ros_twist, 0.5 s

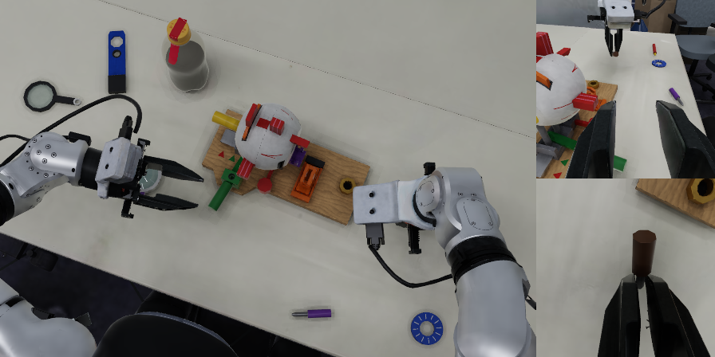R 310 -168 66, -2 16 -99, 94 33 3, 5. L 239 97 144, 11 -98 -17, -99 -12 3, 27. Camera 84 -55 941, 24 8 -97, 31 -95 0

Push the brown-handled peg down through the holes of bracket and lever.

right_twist: {linear: {x: -0.039, y: 0.096, z: 0.031}, angular: {x: 0.40, y: 0.14, z: -0.14}}
right_gripper: {position: 0.000}
left_twist: {linear: {x: 0.001, y: -0.061, z: -0.001}, angular: {x: -0.08, y: -0.01, z: -0.07}}
left_gripper: {position: 0.027}
